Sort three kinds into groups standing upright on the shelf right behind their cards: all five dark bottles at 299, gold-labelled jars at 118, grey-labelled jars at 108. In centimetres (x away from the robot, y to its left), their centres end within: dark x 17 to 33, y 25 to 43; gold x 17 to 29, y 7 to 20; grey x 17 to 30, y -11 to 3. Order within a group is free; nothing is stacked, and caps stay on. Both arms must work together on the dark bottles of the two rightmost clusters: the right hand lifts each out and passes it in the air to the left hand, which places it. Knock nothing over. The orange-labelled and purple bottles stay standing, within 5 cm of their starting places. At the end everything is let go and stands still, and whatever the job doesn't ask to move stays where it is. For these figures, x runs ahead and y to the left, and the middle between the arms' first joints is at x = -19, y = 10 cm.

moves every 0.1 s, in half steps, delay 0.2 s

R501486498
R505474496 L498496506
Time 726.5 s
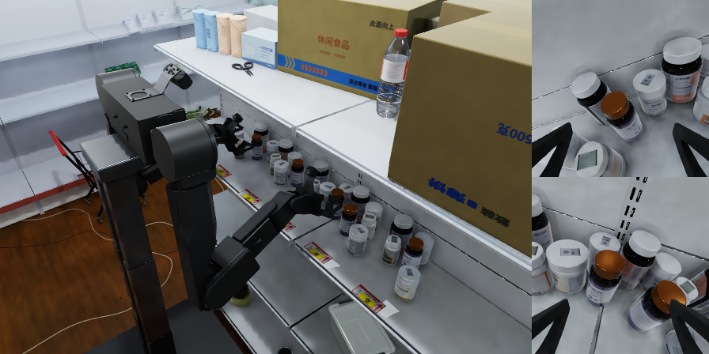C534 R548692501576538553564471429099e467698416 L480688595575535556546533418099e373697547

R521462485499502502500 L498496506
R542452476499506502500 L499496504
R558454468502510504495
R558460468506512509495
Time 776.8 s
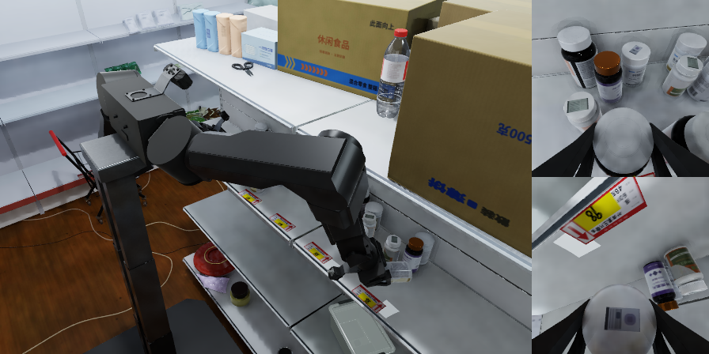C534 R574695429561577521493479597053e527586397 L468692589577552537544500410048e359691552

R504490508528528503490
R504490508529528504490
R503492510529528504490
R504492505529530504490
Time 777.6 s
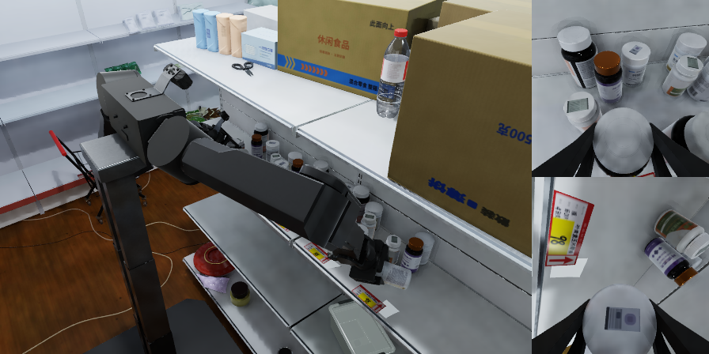C534 R574694429563574523534447578053e519594382 L468692589577552537544500410048e359691552

R501494506528526506490
R499496502528526506490
R497498500528528506490
R499496502528528506490
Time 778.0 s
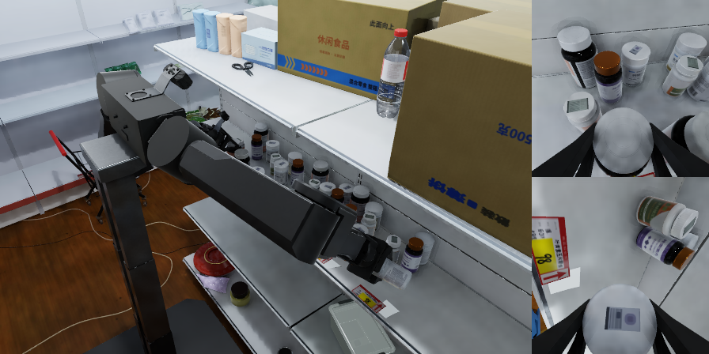C534 R574692431564573525551436557053e516597378 L468692589577552537544500410048e359691552

R499496504527526507490
R496500502527526507490
R493502500525526506490
R493502500527526507490
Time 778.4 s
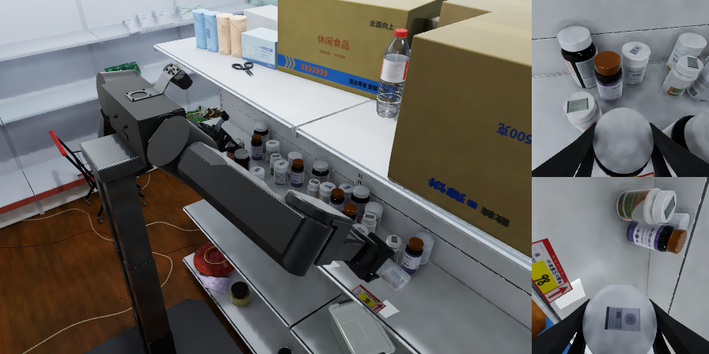C534 R574691431565571526563430532053e513600375 L468692589577552537544500410048e359691552

R493504500526524509490
R494502501526524509490
R494500501527524507490 L502500501500500500524
R493502502527524507490 L500500500500500500524
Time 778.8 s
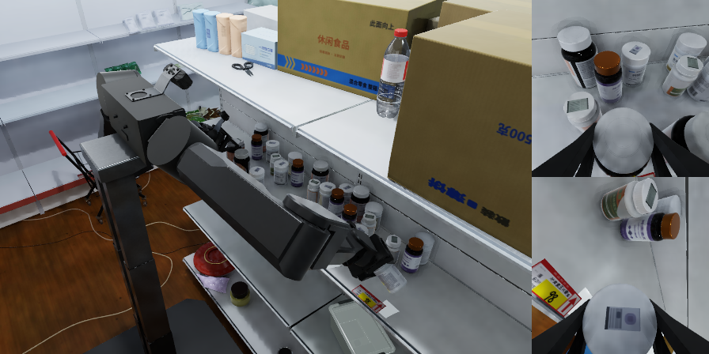C534 R574691432566570527571430506053e513602374 L468692589577552537544500410048e359691552

R493504500527526510490 L500478500500500500522
R490506500524522511490 L500456503501500498505
R495500504527524507490 L511434506504500495500
R495498504527524507490 L517426515505498496500
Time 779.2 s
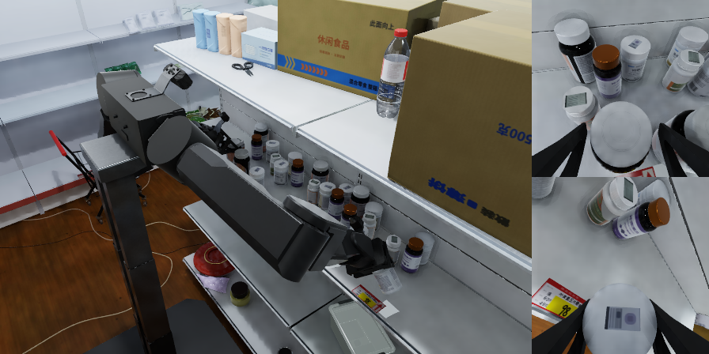C534 R573691431567569528574437478053e513602374 L467693588576555536544499410070e359691552

R491502506524520508490 L533434529504492498500
R497496508527522507490 L543446539502488501500
R495500506524522511490 L553464546498486503496
R497496508526522509490 L552486554495484506500
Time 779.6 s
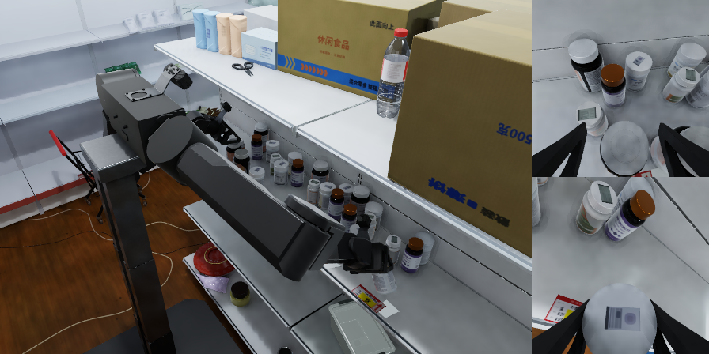C534 R573691432568567529571449452053e513602374 L470683592573556540548500412070e367691557

R497496508527522507490 L547504562494482508500
R496498505527522507490 L545508563494484508500
R496498505526520509490 L543512564493484510500
R498496506524520508490 L539512561494484508500
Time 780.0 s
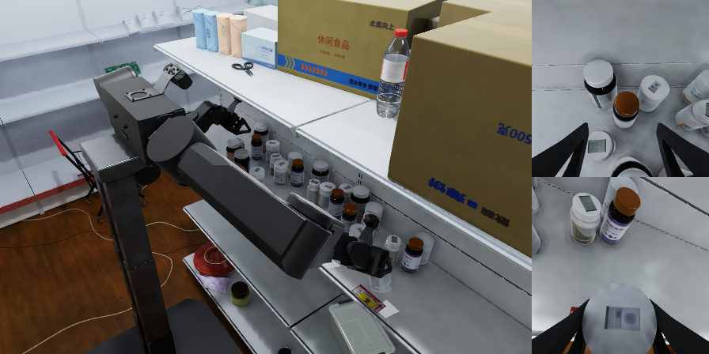C534 R572691432568567530564466431053e514602375 L478680602565560546558500418067e382692563

R502494504516514502490 L529508541496490505500
R497500500512510504490 L523510532496492505500
R498500503515512506490 L522508534498492506500
R500496503515512503490 L527504535498492503500
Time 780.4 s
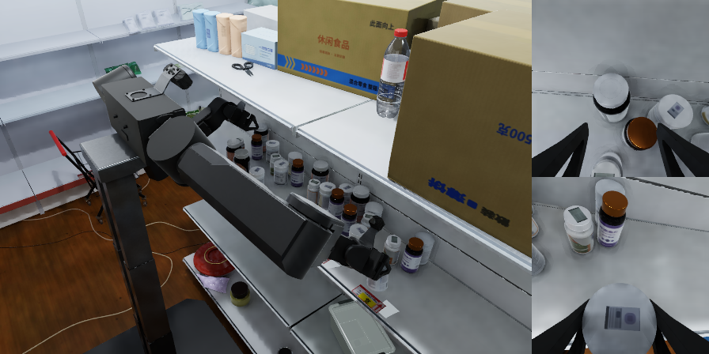C534 R572691432569566531555479419053e514602375 L484683611558565549565500424067e392691567

R497500500510508503490 L523500529499494502500
R499500502507504500490 L514502518e512486521
R500500500509506502490 L513500517500496503500e509486522
R498502499509510504490 L511496518
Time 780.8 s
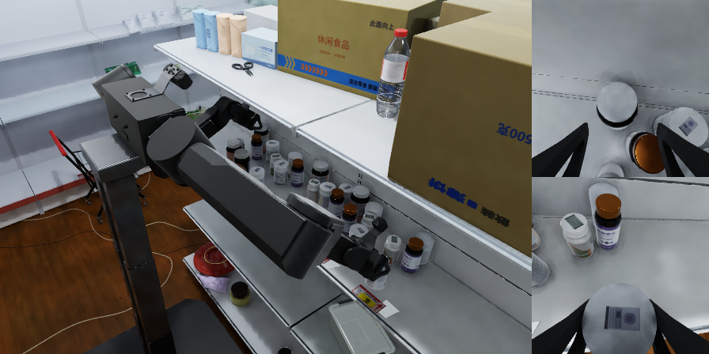C534 R572691433569565531550488414053e514602375 L487685616554568550569499427067e396690568

R501498498509510502490 L509492529502496501500
R500498500509508502490 L504496528500496503500
R499498502510506503490 L507496528500494503500
R500498500509506502490 L507494525
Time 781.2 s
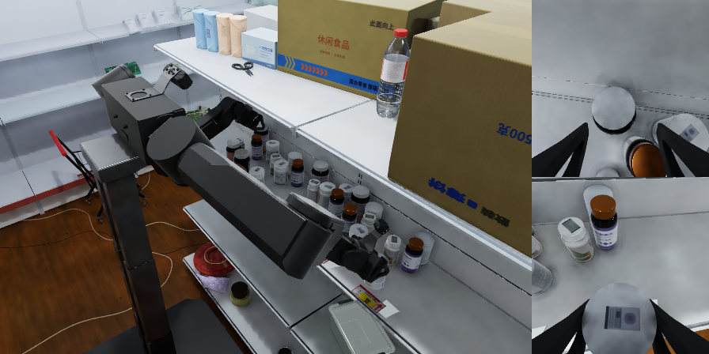C534 R572691433570565531545495411053e514602375 L489686617552569550570499428067e398689570

R502500497504506501490 L504492518
L501492513
L502492511
L502492511
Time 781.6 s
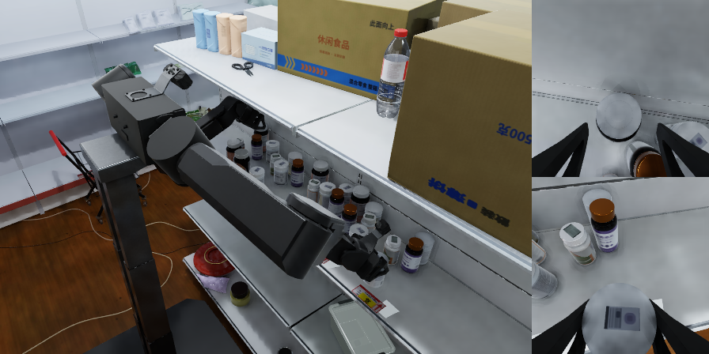C534 R571691433570564532542500409053e514602375 L490686619551570551571499430067e400688571

L502492511
L502492507
L501496506
L499498504
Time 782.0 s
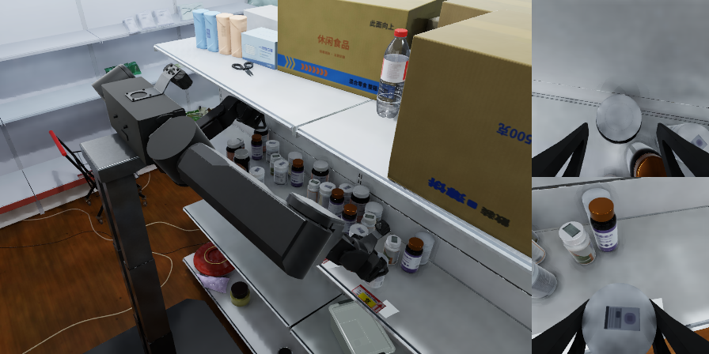C534 R571691433570564532542500409053e514602375 L490686620551570551571499430067e400688571

L498500503
L498498503
L498498503
hold
hold
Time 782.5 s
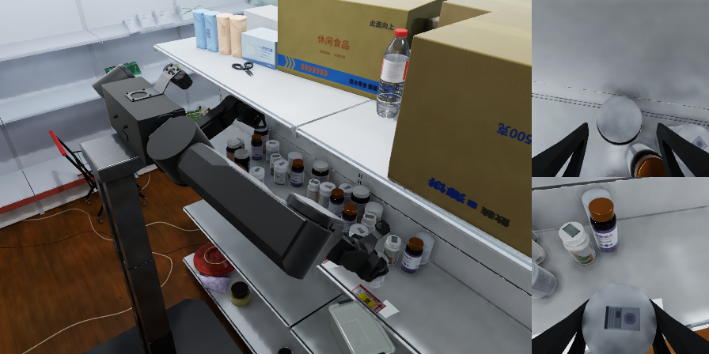C534 R571691433570564532542500409053e514602375 L490686620550570551571500430067e400687572

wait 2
R499498502502498501490e493504492
R495492504504496501490e480512480
R491484506509496502490e463522466
R478484509512494507490e447536454
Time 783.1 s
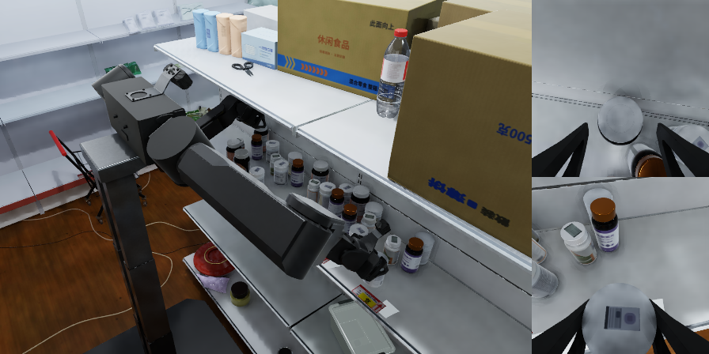C534 R572690434569564533543500410053e513602374 L490686620550570551571500430067e400687572

R477470525518490503490e433552446
R473464533519488501490e423570446
R462470534516484502490e416588453
R460468538516482499490e410606461
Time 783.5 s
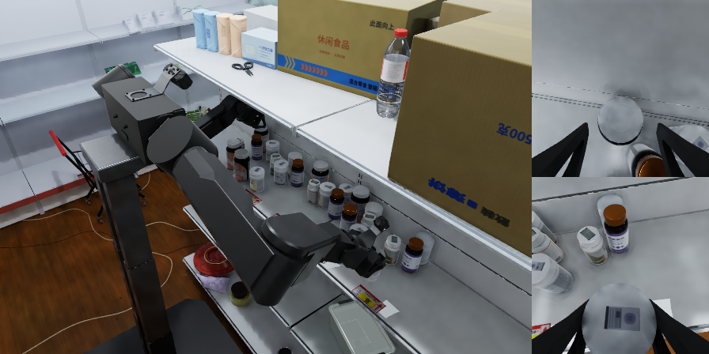C534 R568687436565564541548508413053e502611366 L490686620550570551571500430067e400687572

R462464542515482496490e411620476
R467462545510484493490e416632496
R468468546507484490490e424642516
R469472552506486489490e434644536
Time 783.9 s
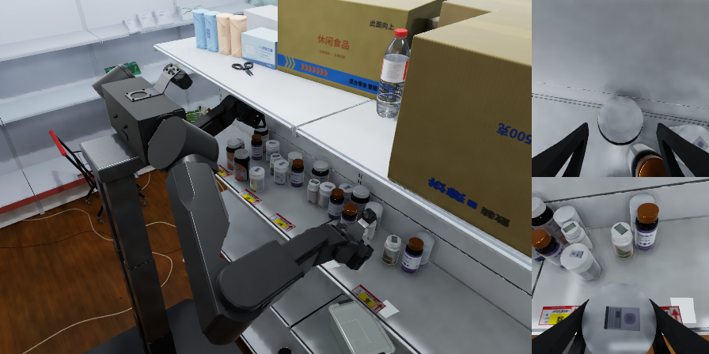C534 R559683441558562553559513420053e485631359 L490686620550570551571500430067e400687572

R477478545500492490490e446638552
R478480546497492490490e459628566
R485478544496494489490e468614573
R489482539497498490490e478598573
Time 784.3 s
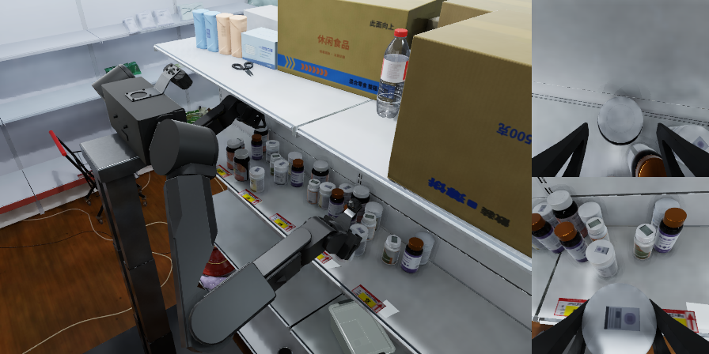C534 R553682448556562556566507425053e473658366 L490686620550570551571500430067e400687572

R492482534499500492490e486576567
R495486526499500494490e492556554
R499484519499500494490e501534536
R503486510e504516518
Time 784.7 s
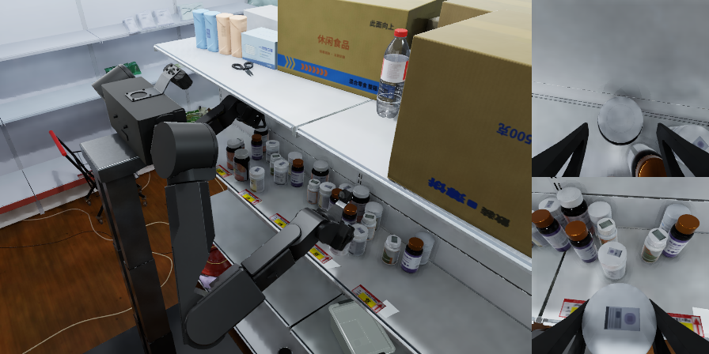C534 R550681454557562553567501426053e467675378 L490686620550570551571500430067e400687572

R502488507
R504490505
R504490505
R502490504
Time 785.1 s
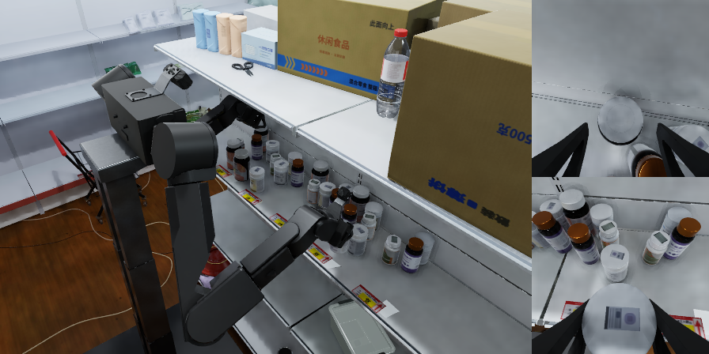C534 R550681455558562553567500426053e467678381 L490686620550570551571500430067e400687572

R502492504
R500496503
hold
hold
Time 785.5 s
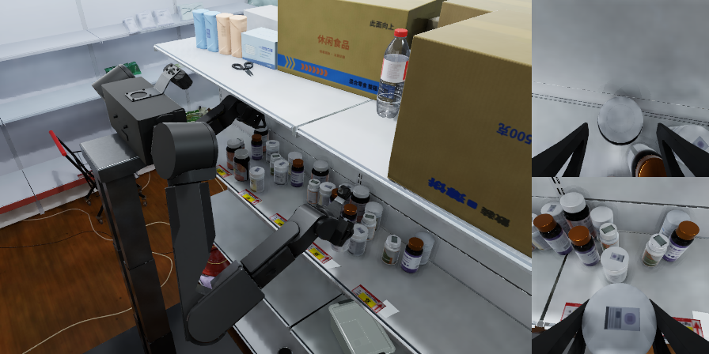C534 R551680455559561553567500426053e467679381 L490686620550570551571500430067e400687572

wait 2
R489502519500494500490 L508510509
R478506536499488502490 L515518516
R467508555500482503490 L514532518
R462510562502480501490 L513540512
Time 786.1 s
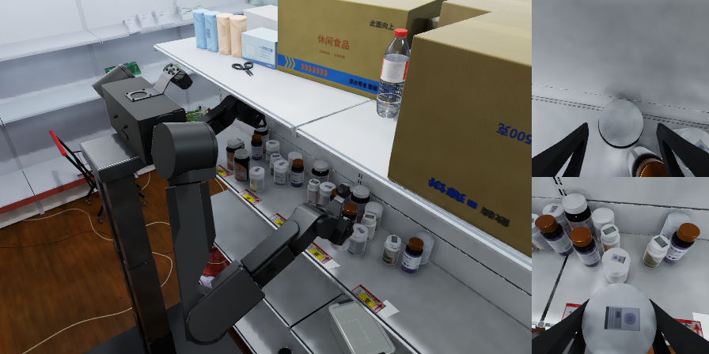C534 R550680457558561554569499427053e468679382 L491685622551568552572500430067e400687572

R461510563500480500490 L509538504
R460512565499480502490 L508532499
R461508566499480502490 L506520495
R460510565502480501490 L506516492
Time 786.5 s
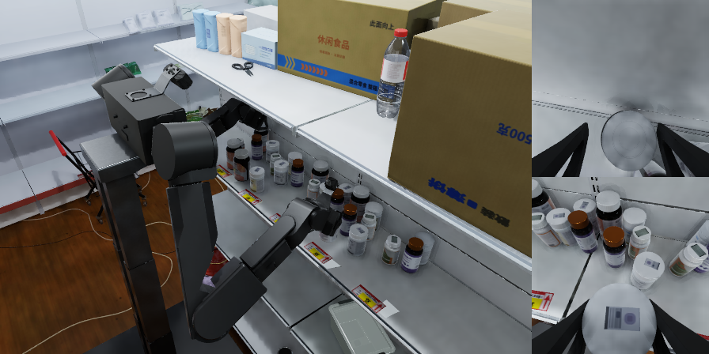C534 R543682468550562560577499436053e470681385 L492690625550568553572501431067e401687573

R460510565502480501490 L504512491
R458514564500480503490 L504512491
R460510565499480502490 L506512489
R461510563499480502490 L504512491
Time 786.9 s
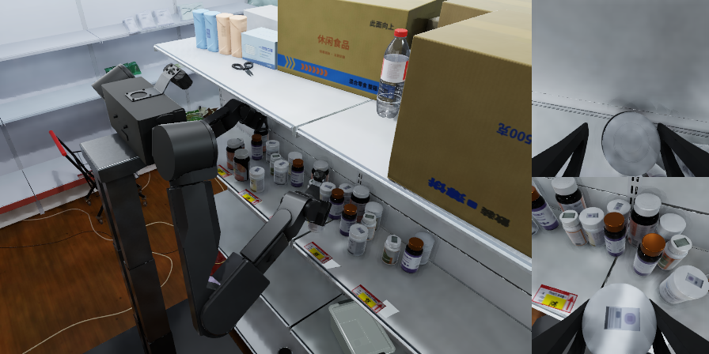C534 R536684480541562566585500447053e473684390 L492691626550569553572501431067e401687573

R460510565502480501490 L504510491497500500460
R461512563500480500490 L506508492497500500460
R459518562498480503490 L505504494497502500460
R462518562498482503490 L502504497499500502460
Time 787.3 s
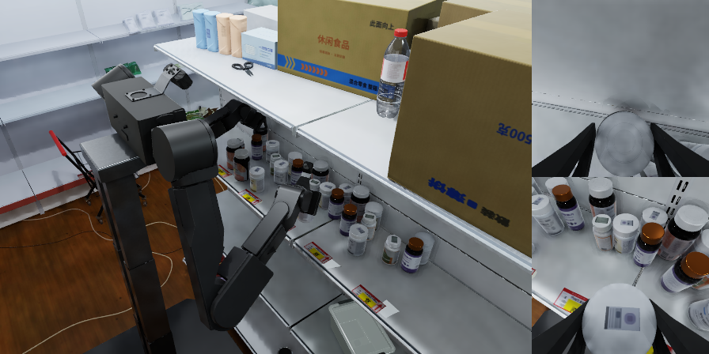C534 R528685493533562571591499459053e477687396 L493691625550569553572501431051e401687572

R465520561499482504490 L500506497497500500460
R462520562499480504490 L501506496499500502460
R465522561498480503490 L501490498
R465522561498482503490 L501476498
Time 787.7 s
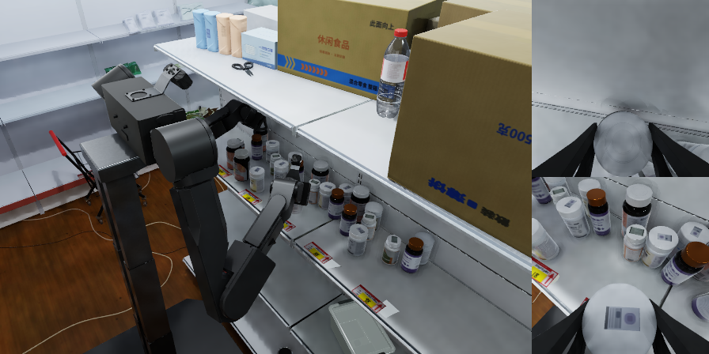C534 R521686505523562575596499472053e480690404 L493691625550569552572500431049e402687572

R462522562498482503490 L501460498
R461522560498480503490 L500446500502502497490
R463524560496480502490 L494438508508508493490
R466524560496482502490 L487430518509512492490
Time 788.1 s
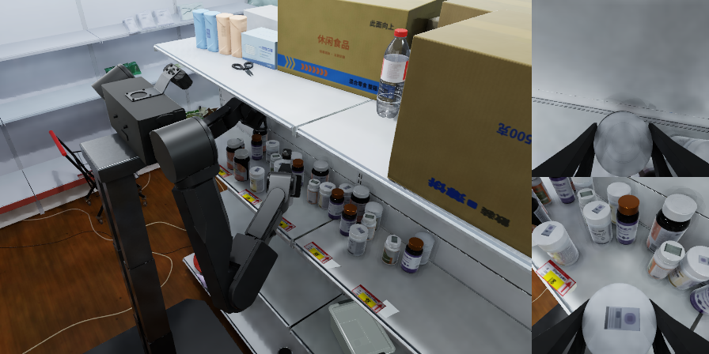C534 R513688517512562577599499485053e483692413 L492691624548573549572500430049e403686573

R463526560498480503490 L482444521510506493490
R463528560498480503490 L481454529512498494490
R478524536495490504490 L491464516506498495490e487486521
R483528530498492503490 L493468512506498495490e489484522
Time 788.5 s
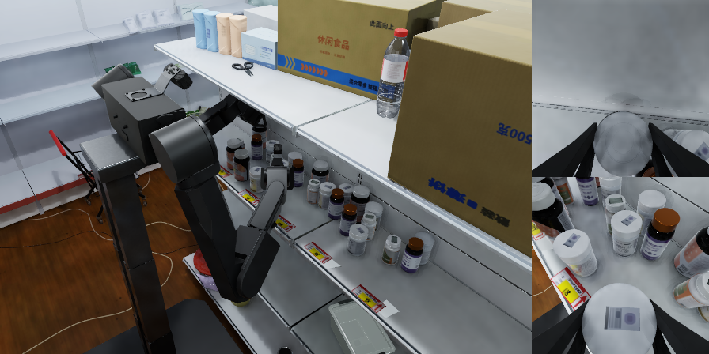C534 R506691528502563578600499499053e486694422 L492686623552572546567499426049e401685575

R481532529499490502490 L494466515510500497490
R480536530495490504490 L495464514510500497490
R485532524496492502490 L497472510505500496490
R490528517 L495486506
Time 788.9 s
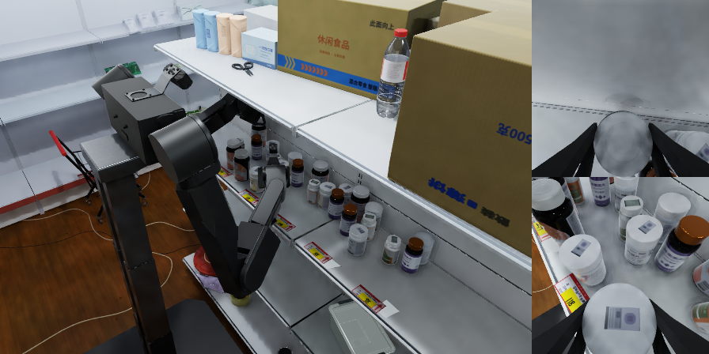C534 R503695535496563577600499505053e488694427 L491685624552571547568499427049e400684577

R490530510498496503490 L496496505
R488526509
R492522507
R492522507496498502490
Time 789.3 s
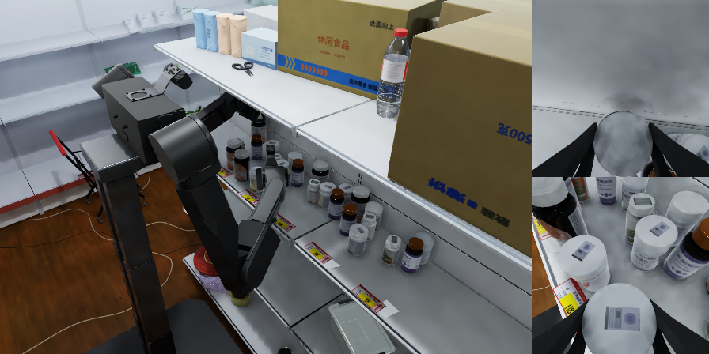C534 R501698538494563577600499509053e488694429 L491682625553570549568500427049e400683578

R491522508
R491522508498496503490 Le493492510
R492516507 Le492490511
R495512504
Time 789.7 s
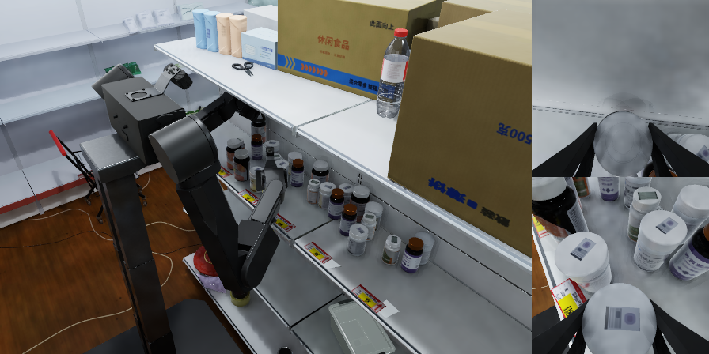C534 R500701539493564577600499510053e488695430 L491682625553570548568499427049e399683578

R496508502
R496508502
R496508502
R497506500
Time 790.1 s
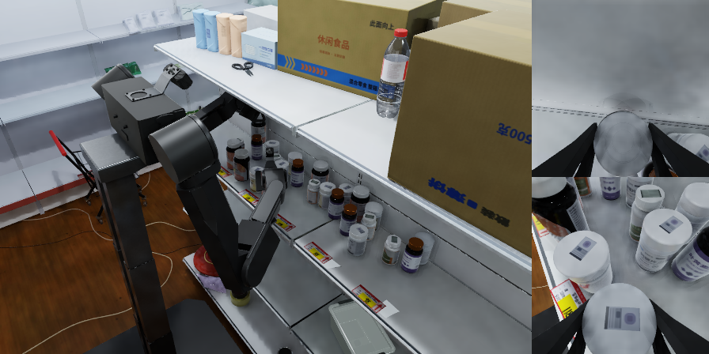C534 R500702540492564576599500511053e488695430 L491682625553570549568500426049e399682580

hold
hold
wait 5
R498502499500500500526
R498502499500500500526
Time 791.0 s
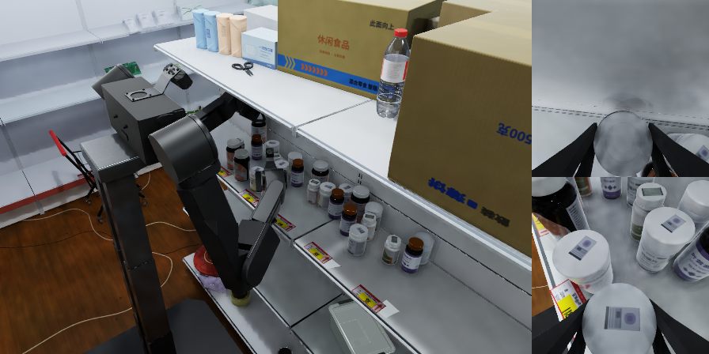C534 R500702540491564576599500511053e488695431 L491682625553570548568500426049e399682580

R498502499500500500523
R501500498500500500505
hold
hold
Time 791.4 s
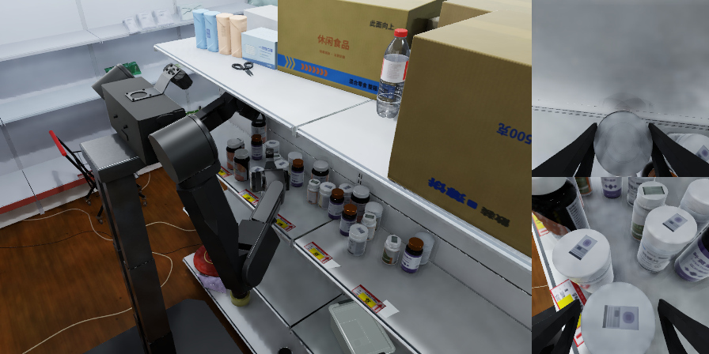C534 R499703540491564576599500511076e488695431 L491682625553570549568500426049e399682580

hold
R501478498
R501456498
R504428505502504497500
R509408512506508495500
R512412521509520494500
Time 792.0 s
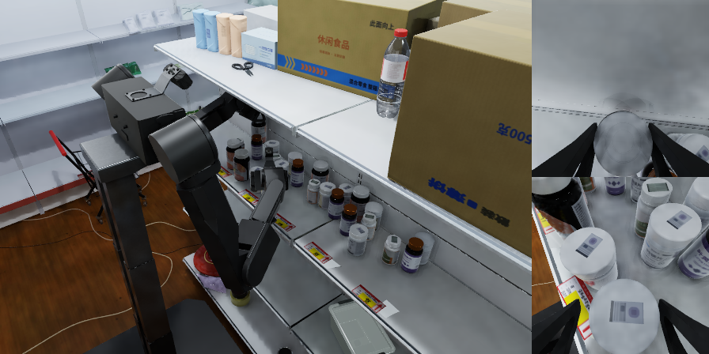C534 R499701539490567574599503511077e488695432 L491682625553570549568500426049e399682580

R515428526508534496500
R512448534506538499492 L483504500500508500490
R509460539506536499492e469510562 L466508502500516500490
R511474543504536498492e476504559 L448522504503518502490e421488514
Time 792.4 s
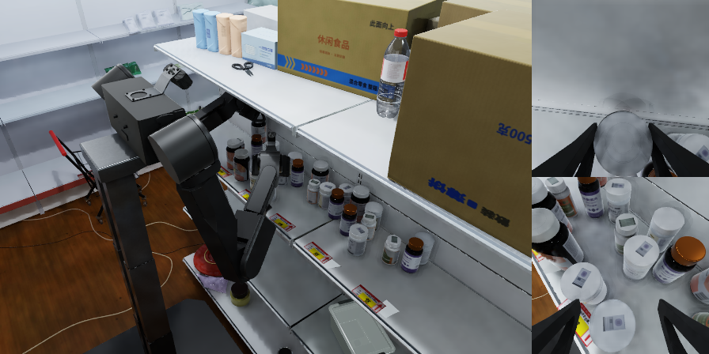C534 R502688543506566575600500492075e485696440 L491682625554570547566499425049e397681580

R506482542501532498500 L444538501499514504490e421490506
R500482534504518501500 L460532498501508506490
R502488531503516500500 L479526492499506502490
R512496524498522499500e508492533 L486522492498506499490
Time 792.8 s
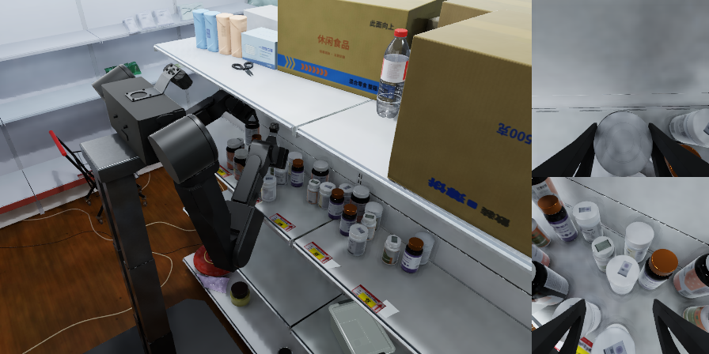C534 R505684550524564572595501467066e479698451 L484685625559569541557500418049e386679583

R507496528499520502500e513490532 L481524499499504502490
R504490528499512494500 L479524502
R505492521501510498500 L484520501
R503496517500510500500 L487518501497500500490
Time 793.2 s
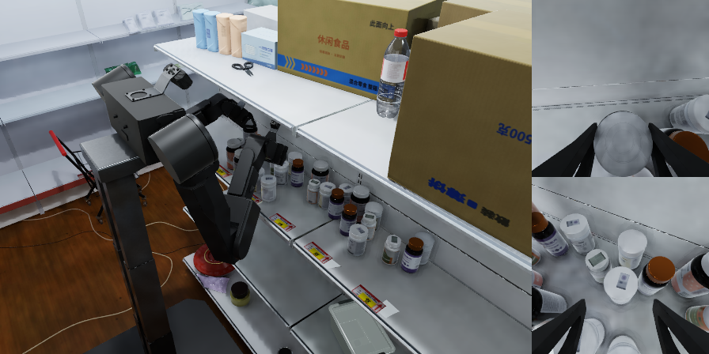C534 R507683554535565568589501454066e478697458 L482688623561569538553500415049e382679582

R507494518500512497500e520490520 L487516501
R506492519501512498500e527486520 L486518502499500502490
R507492518499508494500 L486516502
R509500504498506496500 L488514503
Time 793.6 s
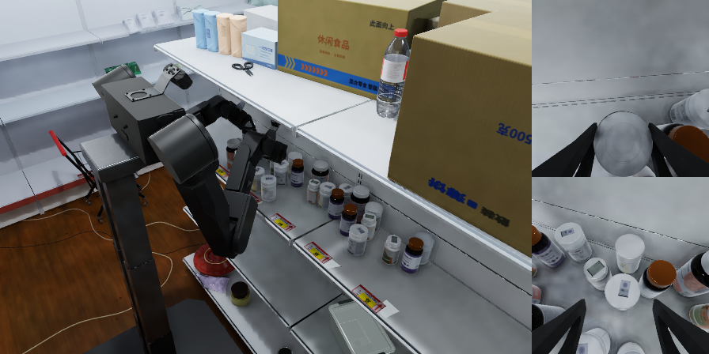C534 R507682558539564566585503447066e478696462 L482689622562569537552500414049e381680581

R502502504 L489512504
L492510504
R502496501 L492510504
R502496501 L492510504
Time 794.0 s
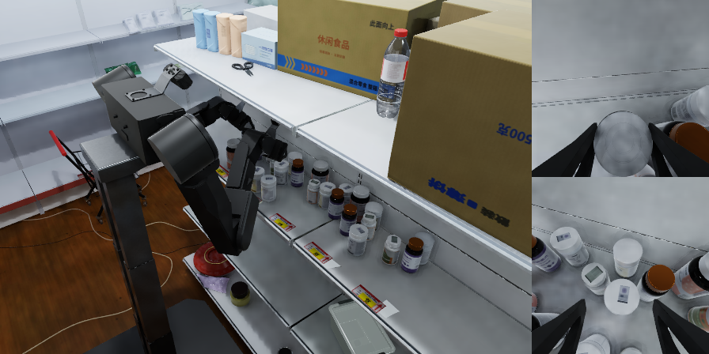C534 R508682558542564564583501444066e480695464 L481690622562569537551500414049e380680581

R502494501 L490510503
R502496501 L493510502
R502496501 L496508502
L498504503
hold
